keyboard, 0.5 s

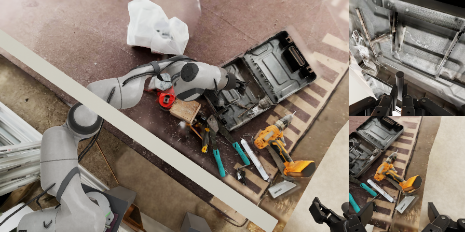R 453 869 -116, 17 88 45, 93 1 -37, 88. L 297 1197 339, 71 71 7, -51 43 74, 12. Camera 1257, 0 99 17, 100 0 0

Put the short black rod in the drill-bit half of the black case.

L> d6 f12 s3 x12
